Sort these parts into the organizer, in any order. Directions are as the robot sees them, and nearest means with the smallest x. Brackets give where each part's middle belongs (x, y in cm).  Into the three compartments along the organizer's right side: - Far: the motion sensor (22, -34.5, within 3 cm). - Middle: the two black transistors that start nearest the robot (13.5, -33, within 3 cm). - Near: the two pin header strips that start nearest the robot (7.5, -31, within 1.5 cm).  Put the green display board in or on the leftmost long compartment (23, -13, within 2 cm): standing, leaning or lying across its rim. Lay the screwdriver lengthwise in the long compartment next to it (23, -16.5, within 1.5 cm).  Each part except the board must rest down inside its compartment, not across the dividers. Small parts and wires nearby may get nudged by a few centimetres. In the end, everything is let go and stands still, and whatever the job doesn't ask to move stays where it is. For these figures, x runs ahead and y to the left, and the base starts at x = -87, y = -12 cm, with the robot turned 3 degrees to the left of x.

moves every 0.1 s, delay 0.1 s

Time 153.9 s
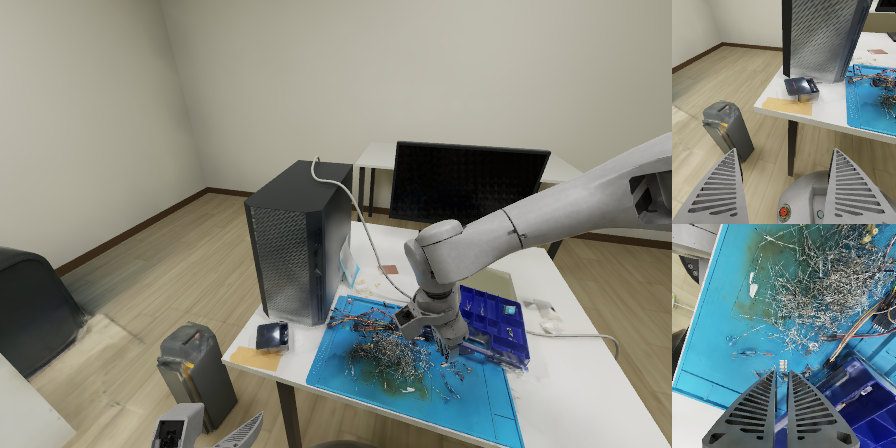C530 R568653353529595507478500597014e603534313 L449646319498564576600501501119e439564174 E500530

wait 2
R501505501
R502510501
R502508499
R502507499500500499500
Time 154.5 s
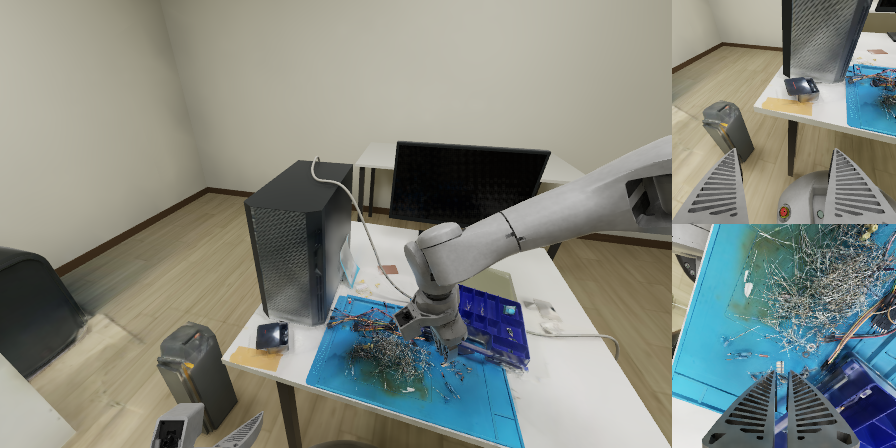C530 R568655355529595507477500597014e603535313 L449646319498564576600501501119e439564174 E500530

R503508500
R503508498
R502506498
R502505498
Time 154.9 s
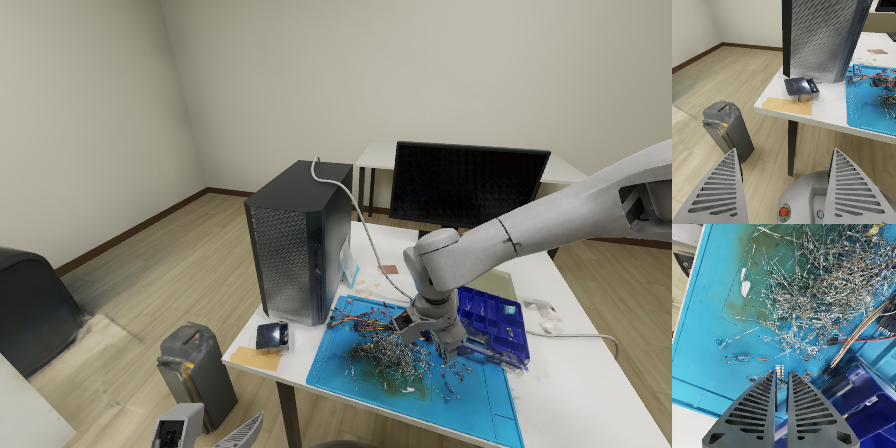C530 R568657355530595508477499597014e602537314 L449646319498564576600501501119e439564174 E500530

R502504499
R501503499e497496502
R501502499e497495503
R500500500
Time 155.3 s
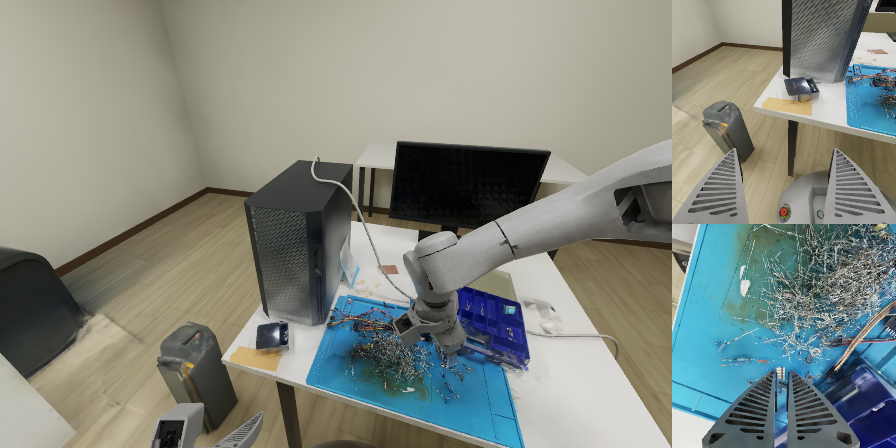C530 R569659355530595508477499597014e602537314 L449646319498564576600501501119e439564174 E500530

hold
R501501497
R501502497
R501502498500500500495
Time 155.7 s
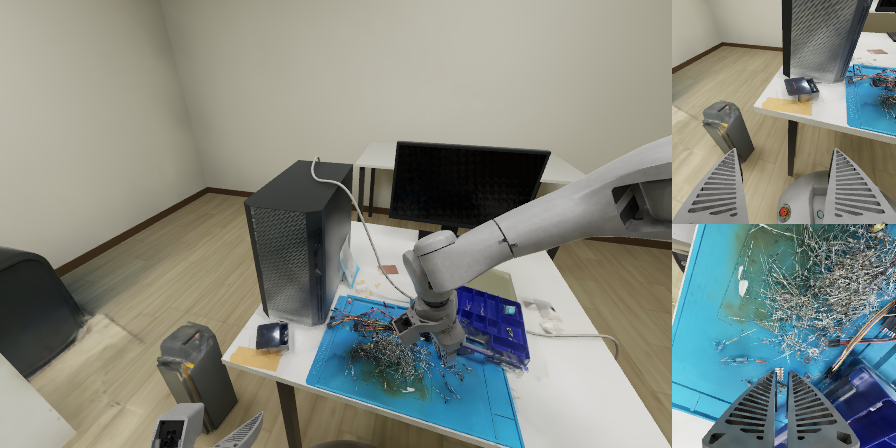C530 R569659355530595508477499597014e601536314 L449646319498564576600501501119e439564174 E500530

R501501498500500500495
R501501498499500500495
R501501498499501500495e497496502
R501501498e497496502
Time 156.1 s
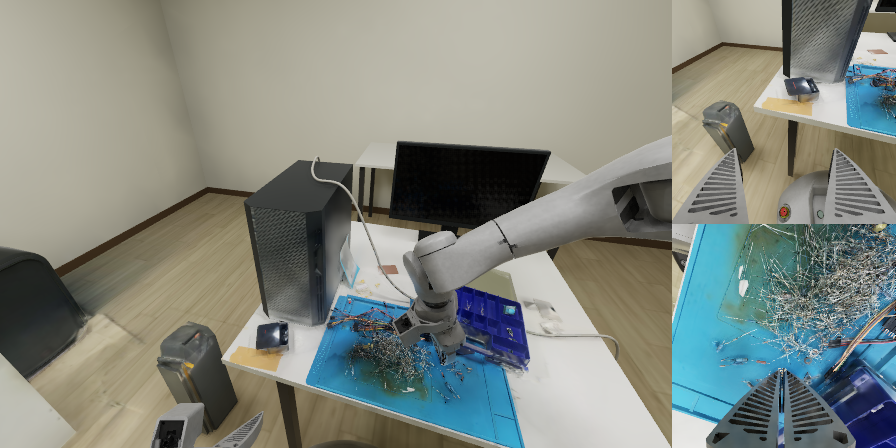C530 R569659355530595508477499597002e601536314 L449646319498564576600501501119e439564174 E500530

hold
R500497499
R500494500
R500489501
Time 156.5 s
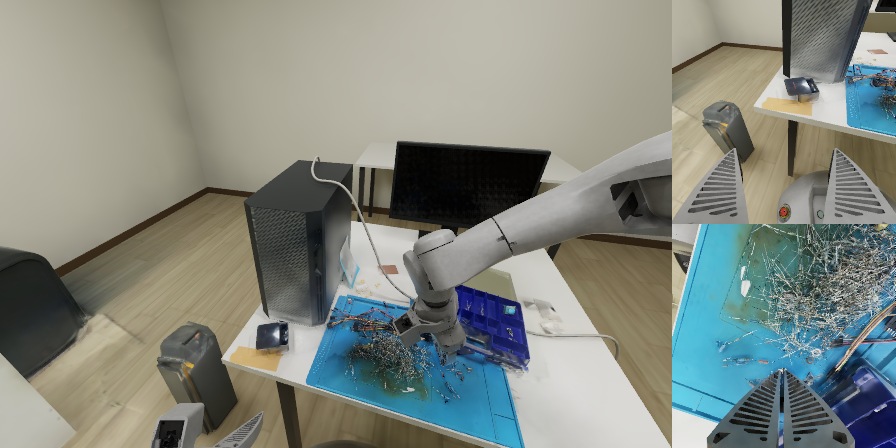C530 R569659354530595507478500597001e601535315 L449646319498564576600501501119e439564174 E500530

R500486501
R501490501
R502490500
R502487498
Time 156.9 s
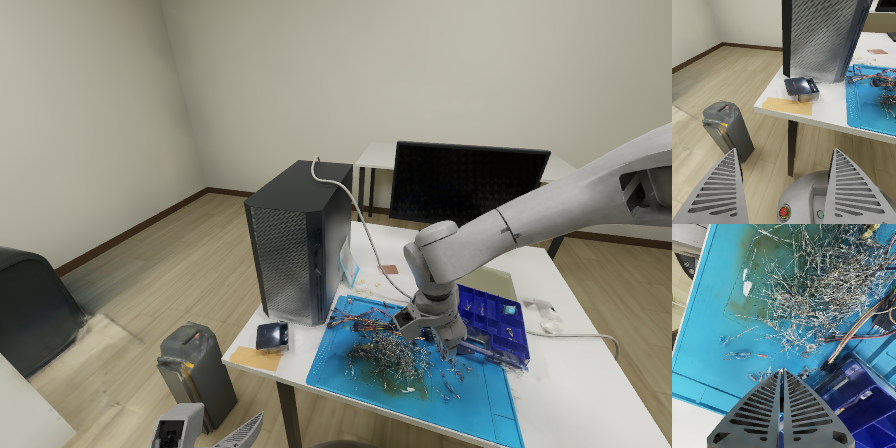C530 R568655355530595507477500597001e601532315 L449646319498564576600501501119e439564174 E500530

R501490499e498486502
R502496500e497491502
R499497504
R499499503
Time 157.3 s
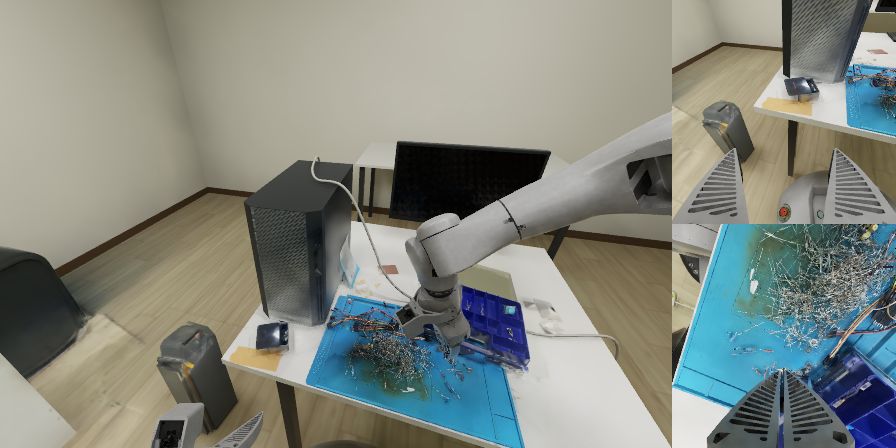C530 R569652354530595506478501597001e601529315 L449646319498564576600501501119e439564174 E500530

R499499503
R500499502
hold
hold
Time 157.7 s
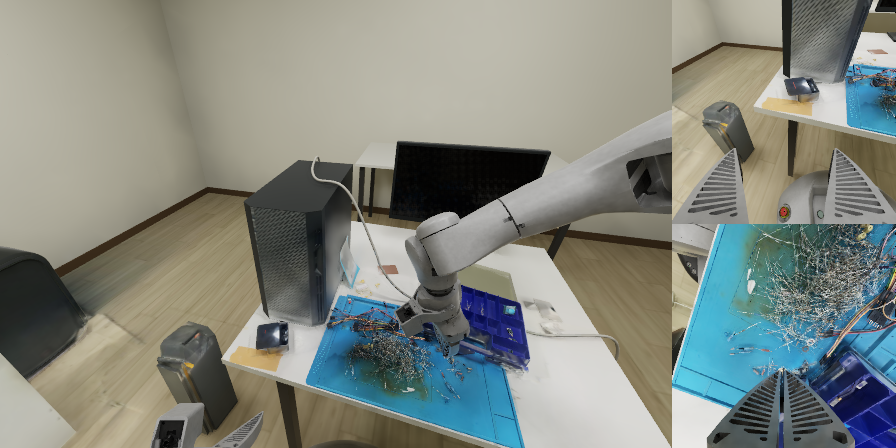C530 R569652354530595507478500597001e601528315 L449646319498564576600501501119e439564174 E500530

hold
hold
R504496500500496501500
R508492500499492501500
R507489504500493502500
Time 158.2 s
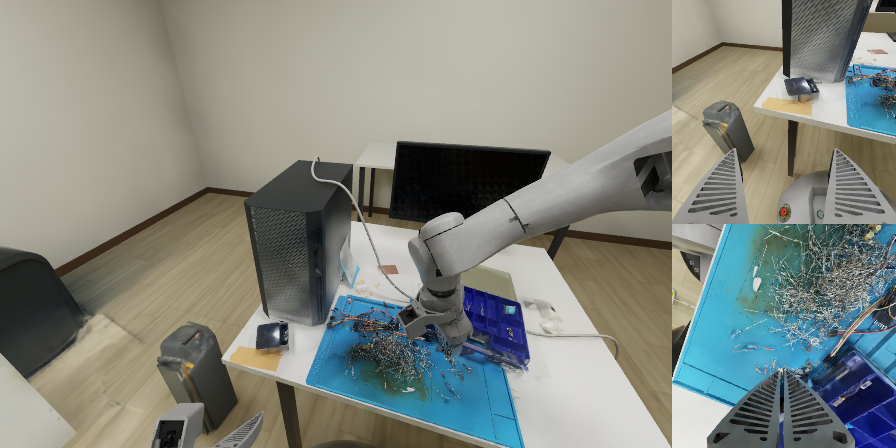C530 R570651354529595507474501596001e603527314 L449646319498564576600501501119e439564174 E500530

R507489504500492502500
R510489503500491502500
R510488503499490503500
R508489503499492502500
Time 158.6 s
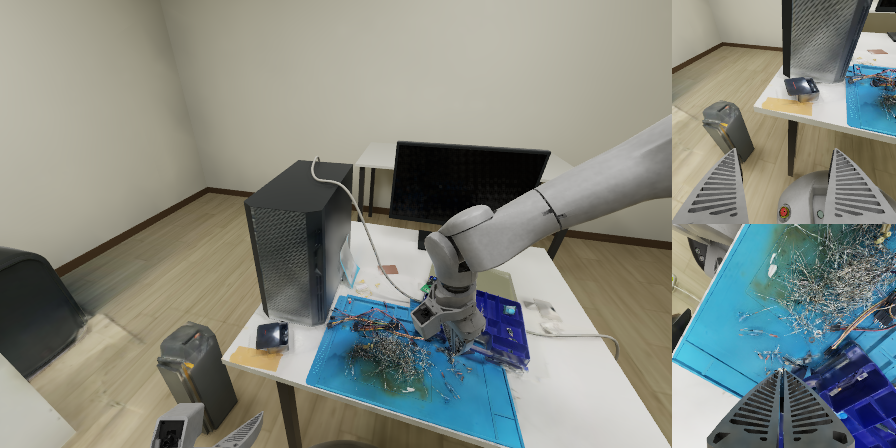C530 R574648354525596510460501592001e610519308 L449646319498564576600501501119e439564174 E500530

R508489503500492502500
R511491503500491502500
R512490503499490503500
R509491503499492502500
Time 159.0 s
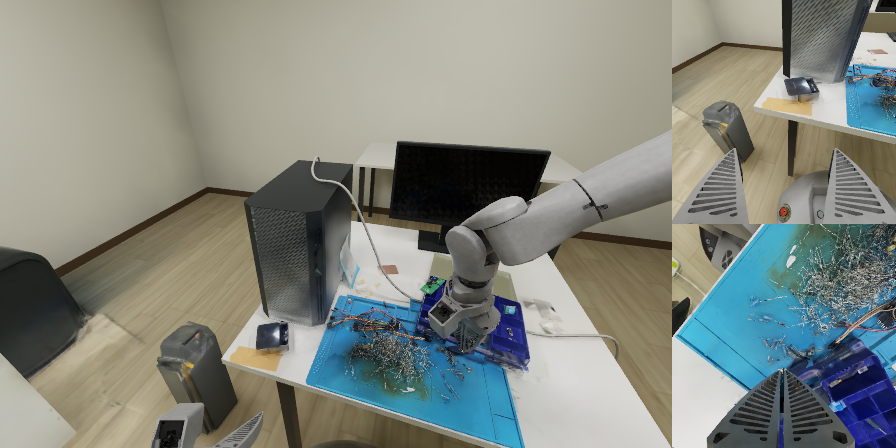C530 R578645354521597511450501586001e615514303 L449646319498564576600501501119e439564174 E500530

R509491504500492502500
R513492503500490502500
R513491503499490503500
R509493505500493502500
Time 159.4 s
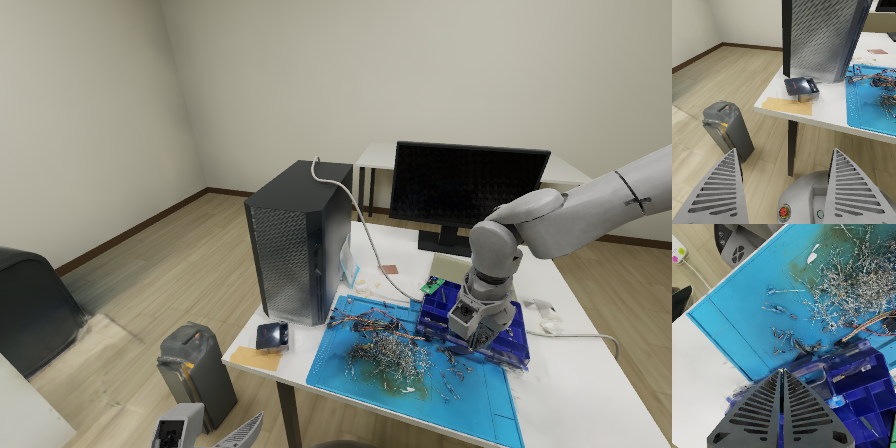C530 R583642354515598512437500578001e621511295 L449646319498564576600501501119e439564174 E500530

R511494505500492502500
R514495503499490502500e515507478
R513493504500489503500e516512476
R510496501499494503500
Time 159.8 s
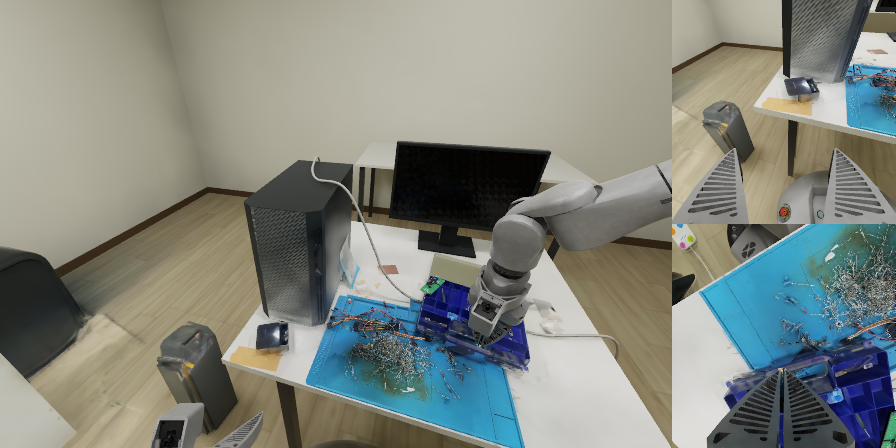C530 R587641355510599513426499568001e625511288 L449646319498564576600501501119e439564174 E500530

R511497501499494502500
R515497503499490502500
R515497503499489502500e510516482
R510497503500494501500e508519485
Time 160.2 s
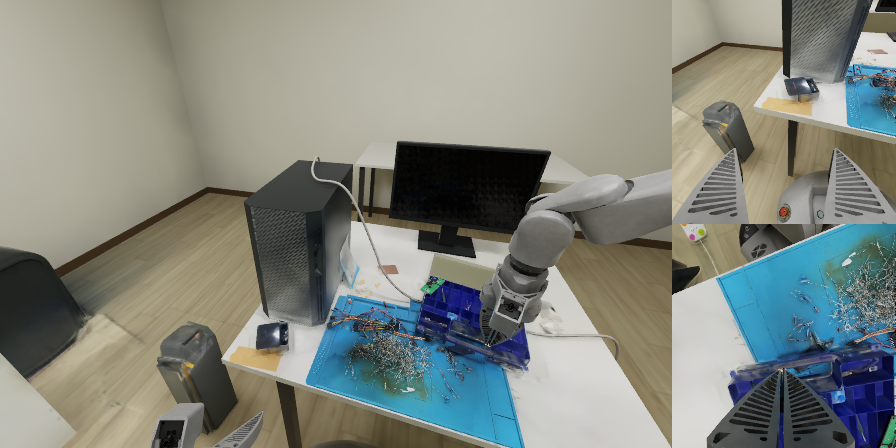C530 R591639355506599512420498559001e628513283 L449646319498564576600501501119e439564174 E500530

R511502497499496502500
R514500500499492502500
R515498502499492502500
R516498502500492501500e503508493
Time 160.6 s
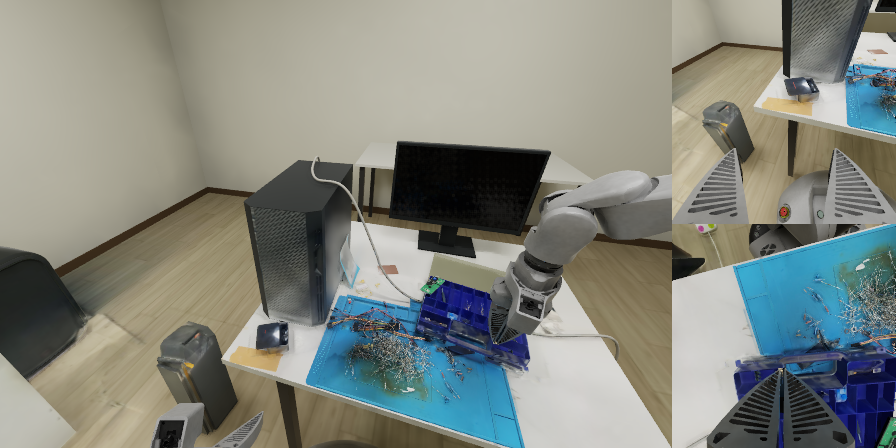C530 R595639355502599511414496551001e630517279 L449646319498564576600501501119e439564174 E500530

R517499502500492501500e503509494
R509500500499496501500
R508501500
R509501501
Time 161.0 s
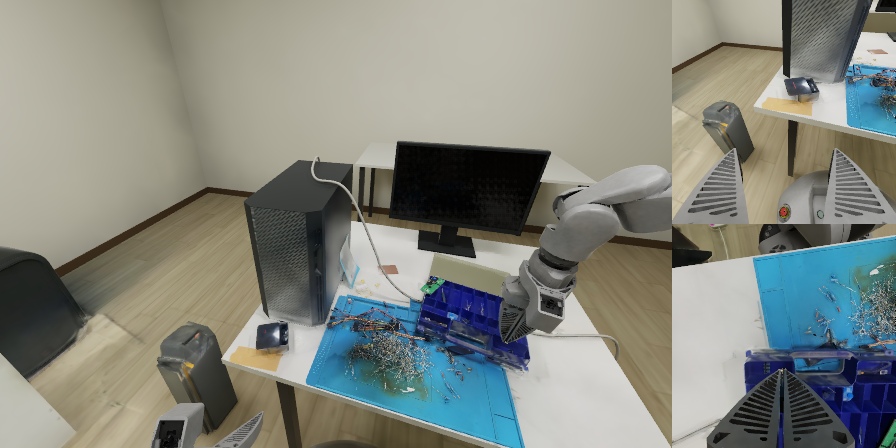C530 R600639355500599510410495544001e631519278 L449646319498564576600501501119e439564174 E500530

R510501502
R509502501
R508508500
R507513500500499500500
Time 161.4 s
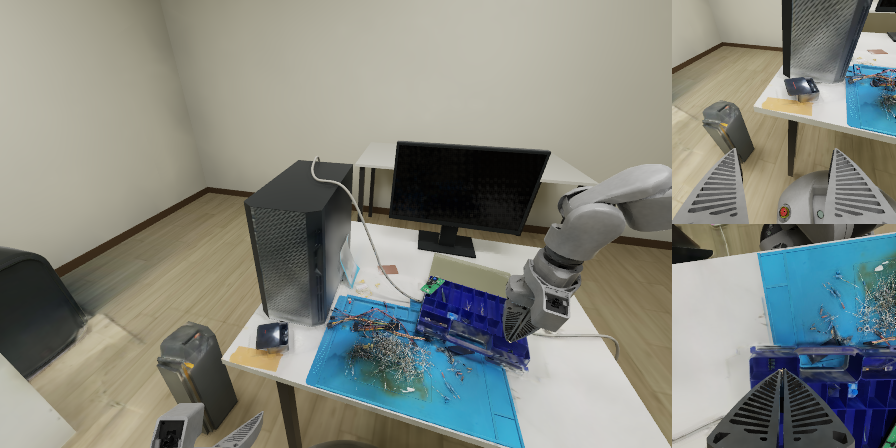C530 R603639356500599511410495544001e631520278 L449646319498564576600501501119e439564174 E500530

R505512499
R503512499
R502513501
R502514502
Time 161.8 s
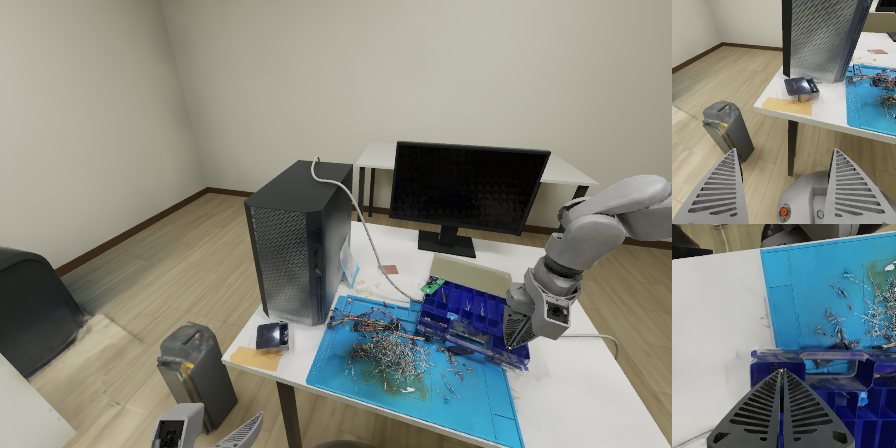C530 R603644355499600510410495543001e631521278 L449646319498564576600501501119e439564174 E500530

R502512502e500508502
R502510503e500507501
R504508499500501499514
R504503501500501499514
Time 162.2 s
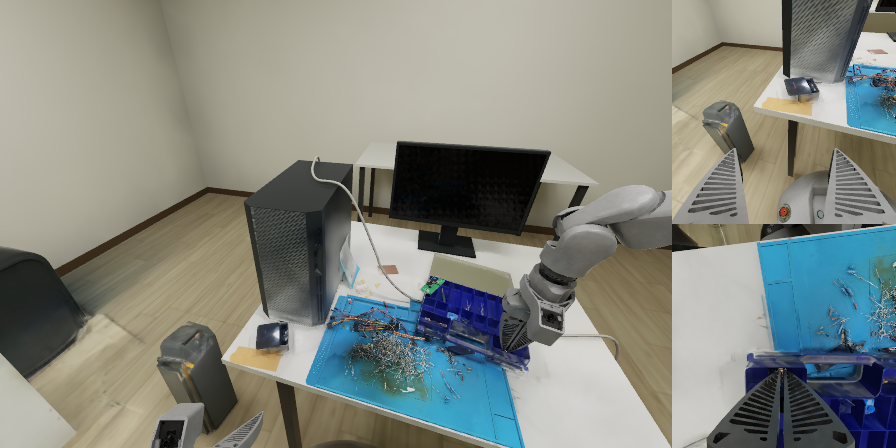C530 R603648355499600510410495543005e630523279 L449646319498564576600501501119e439564174 E500530

R503500502501500500509
R502500502
R502500502
hold
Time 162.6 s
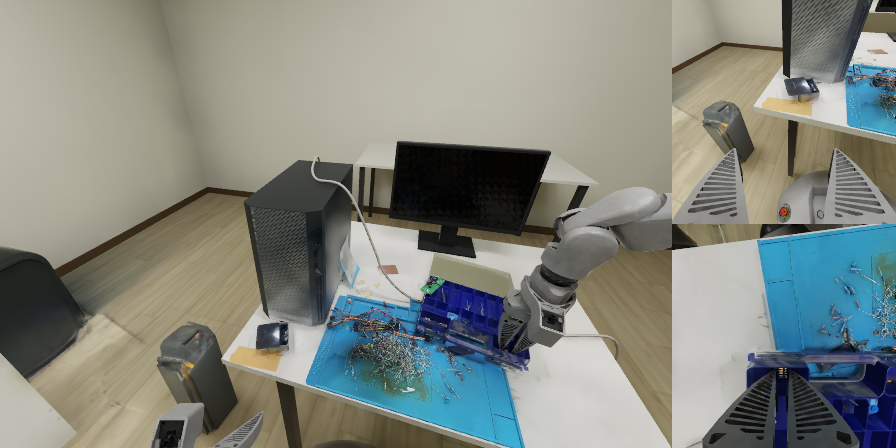C530 R604648356499599510410494543013e630523279 L449646319498564576600501501119e439564174 E500530

R501496501
R501492500
R501487500
R501486499
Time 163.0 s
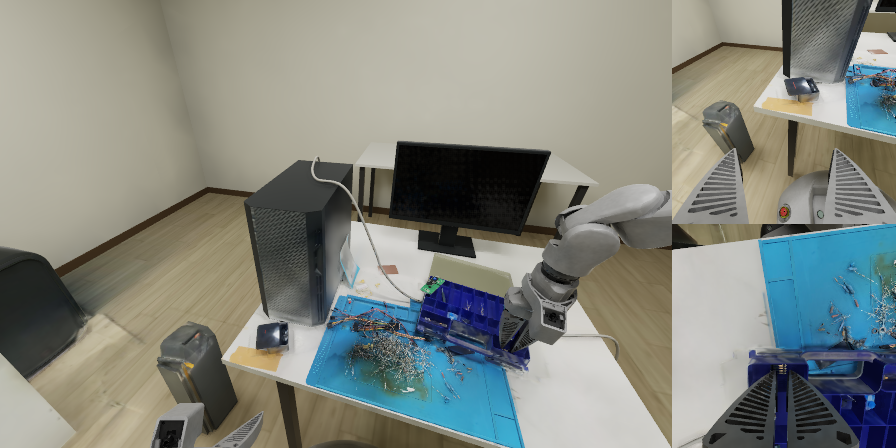C530 R604646356499599511410495543013e631523278 L449646319498564576600501501119e439564174 E500530

R500487499
R500486499
R500485499
R500487499
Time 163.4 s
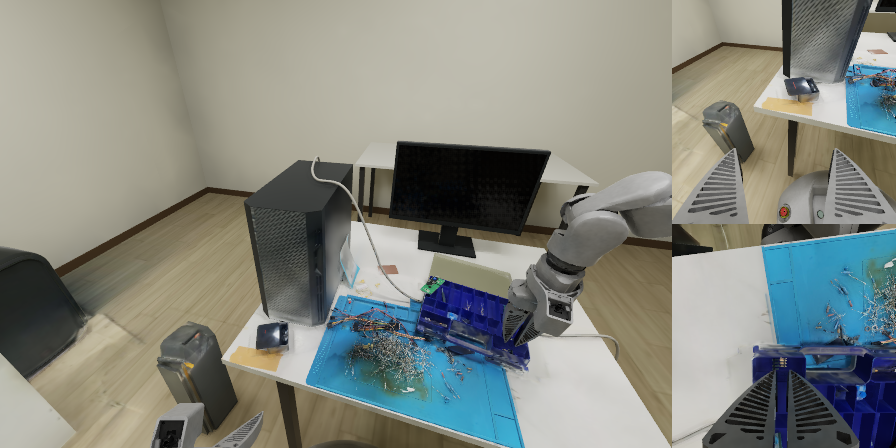C530 R604640356499599511410495543013e631522277 L449646319498564576600501501119e439564174 E500530

R500493499
R500498499
R500500498
R500500498
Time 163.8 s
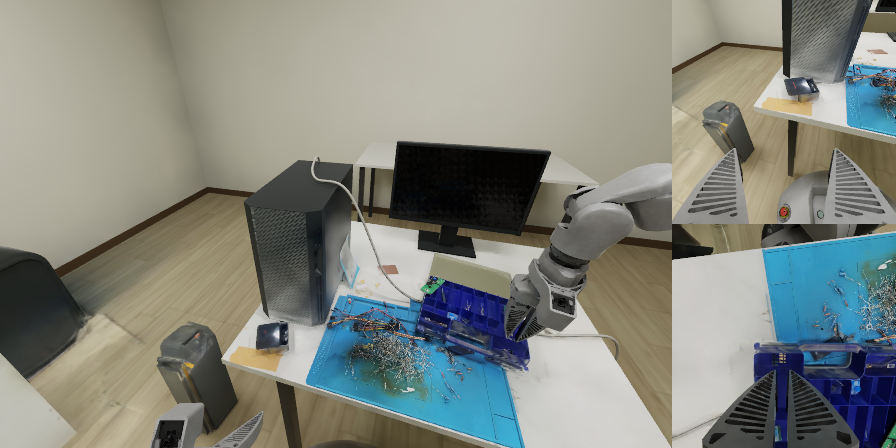C530 R604638356499599511410495543013e631521276 L449646319498564576600501501119e439564174 E500530

R500500498
R500501498
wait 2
R498495497500500500537
R497489495500500500537
R495486496500500500519
R495487497
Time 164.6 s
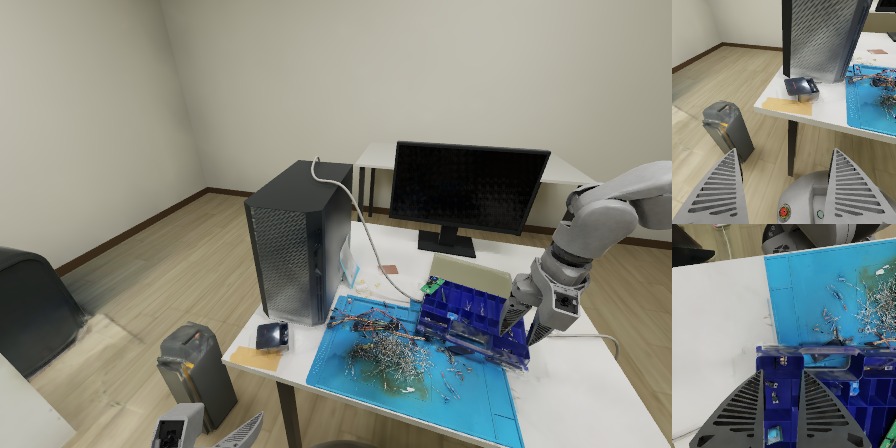C530 R604635354500599510410495543049e632521274 L449646319498564576600501501119e439564174 E500530

R495487496
R495487495
R494486496
R494486496
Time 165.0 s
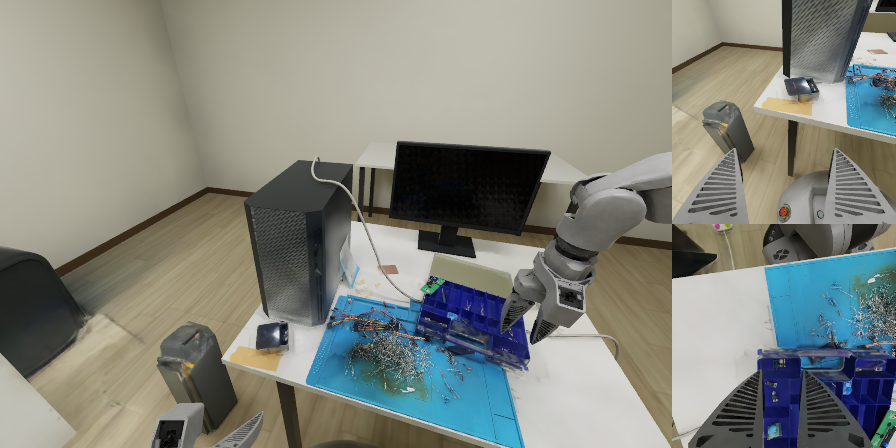C530 R602631352500599510410495543050e632521271 L449646319498564576600501501119e439564174 E500530

R494486496
R494487496
R494488494
R493489493e501497492
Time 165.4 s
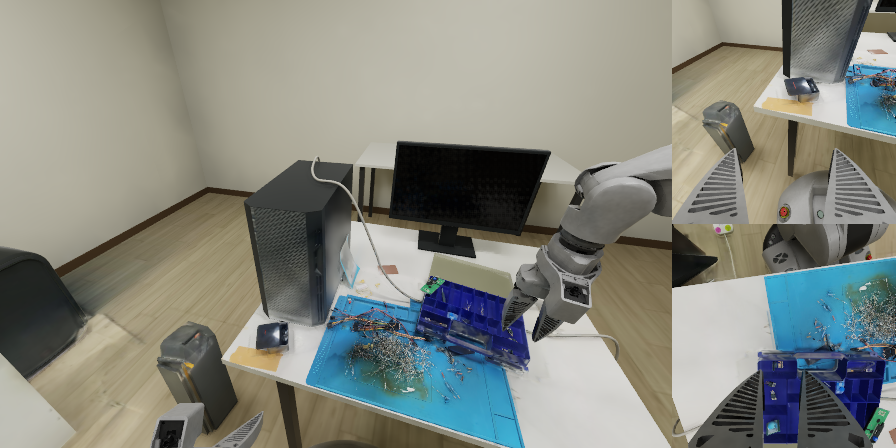C530 R600626349500600510410496543050e633522268 L449646319498564576600501501119e439564174 E500530

R491490493e501496492
R494488500
R494493498
R494498495
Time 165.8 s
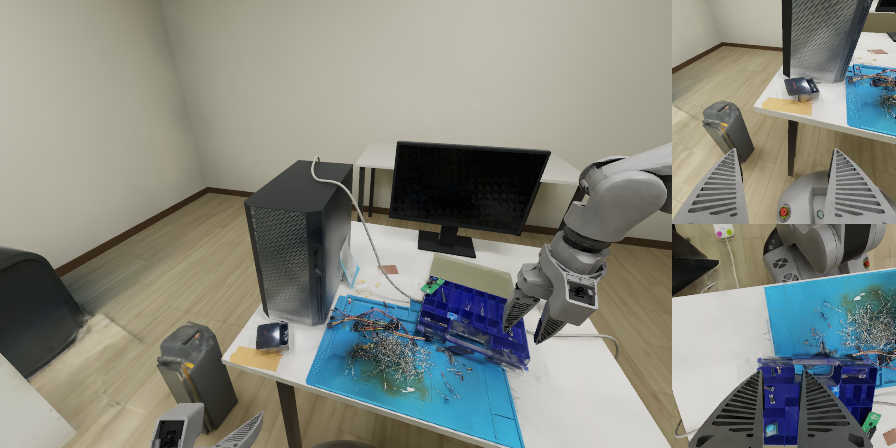C530 R598623346500600510410495542050e633522265 L449646319498564576600501501119e439564174 E500530

R494499495
R495500497e501495496
R496500498e501491497
R497495502
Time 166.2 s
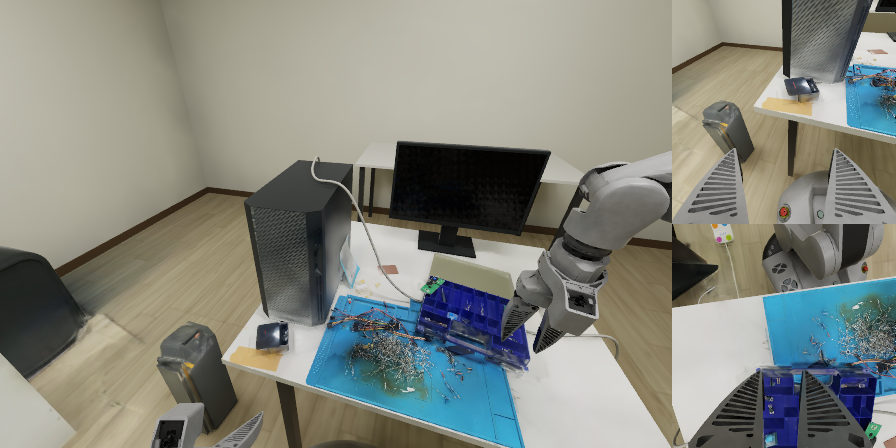C530 R595624342499600509410495543050e634523263 L449646319498564576600501501119e439564174 E500530

R497497501
R498499499
R499500499e500496498
R498500500e500498498
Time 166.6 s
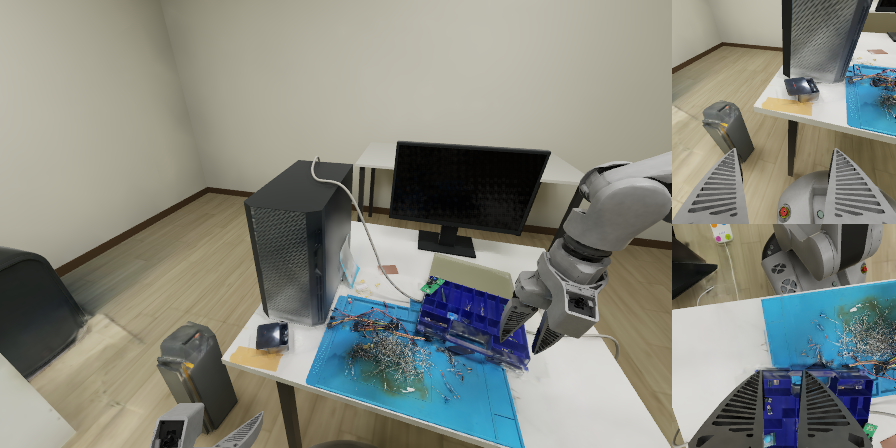C530 R593624340499600509410495543050e634523262 L449646319498564576600501501119e439564174 E500530

R498498502
R499499500
R499500499
R497501499
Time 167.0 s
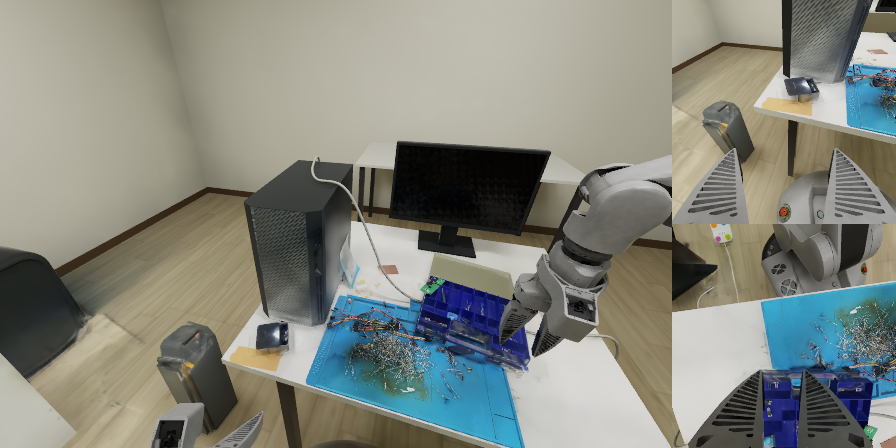C530 R593624339499600510410495543050e634525260 L449646319498564576600501501119e439564174 E500530

R497501498
R498501498
R498500498
R499500498
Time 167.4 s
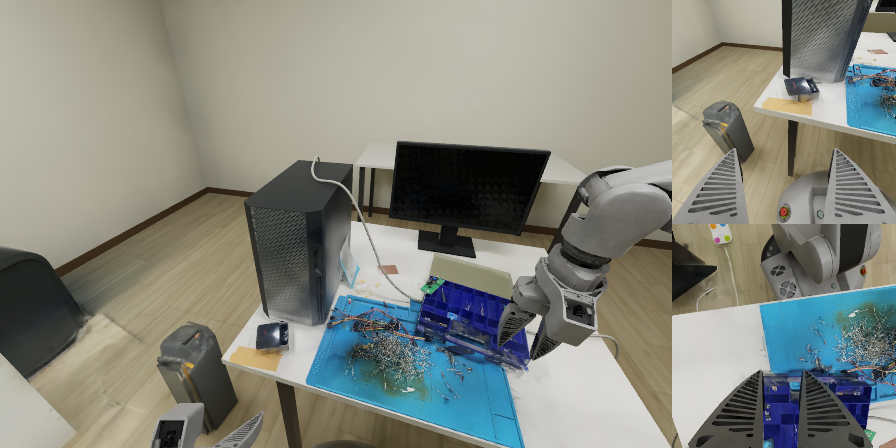C530 R591624338499600510410495543050e633528259 L449646319498564576600501501119e439564174 E500530

R499501499
hold
hold
hold
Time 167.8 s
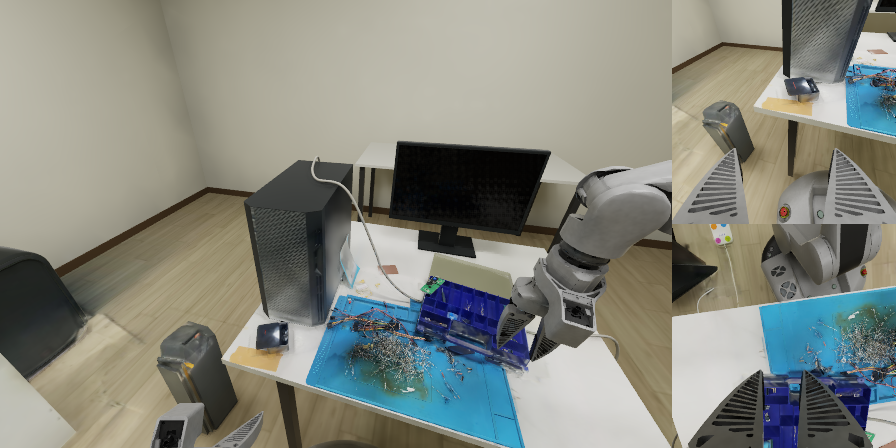C530 R591624338499600510410495543050e633528259 L449646319498564576600501501119e439564174 E500530

hold
hold
hold
hold
hold
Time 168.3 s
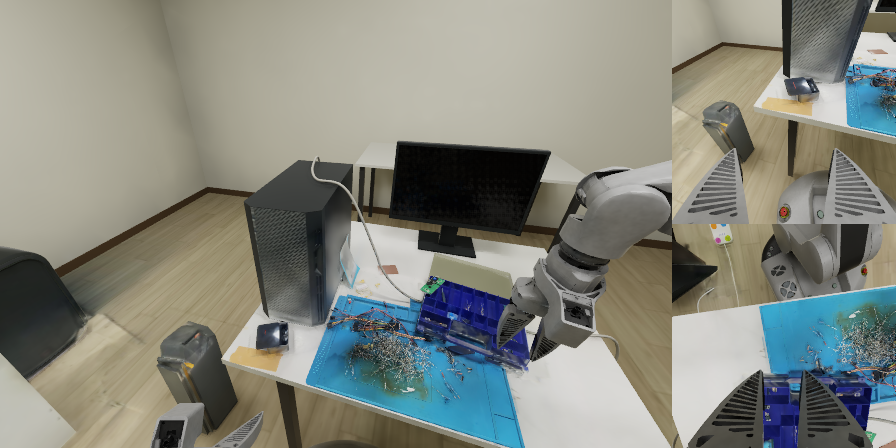C530 R591624338500600510410496543050e633528259 L449646319498564576600501501119e439564174 E500530

hold
hold
hold
hold
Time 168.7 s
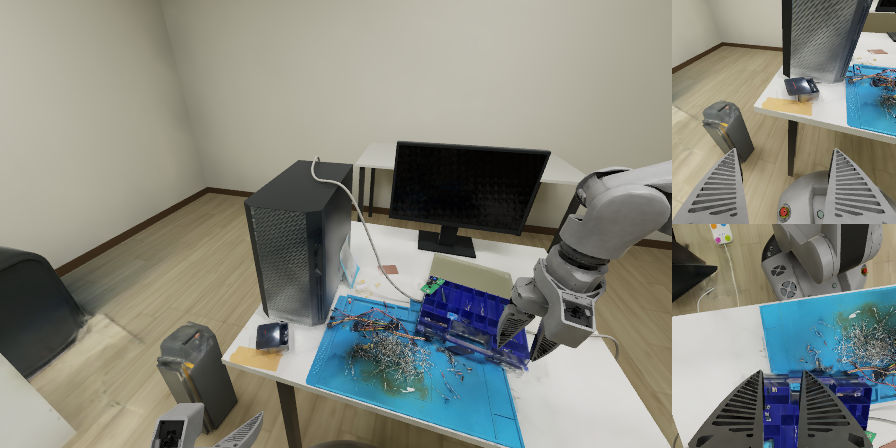C530 R591625338500600510410496543050e633528259 L449646319498564576600501501119e439564174 E500530

hold
hold
hold
hold
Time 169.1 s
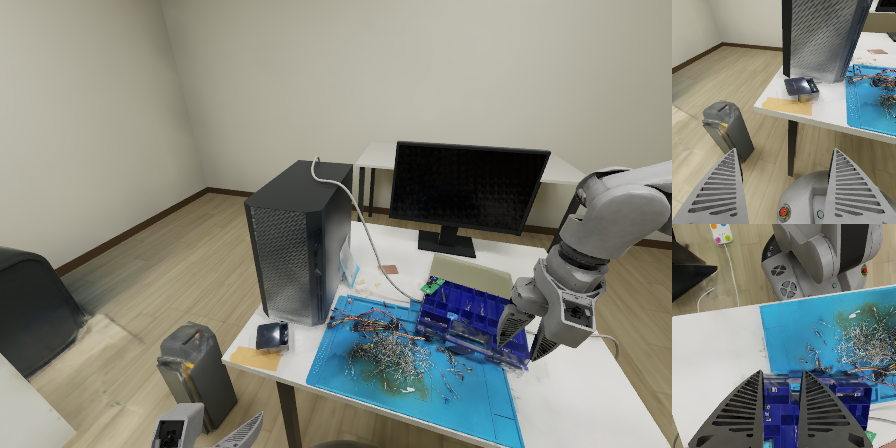C530 R591625338500600510410496543050e633528259 L449646319498564576600501501119e439564174 E500530

done
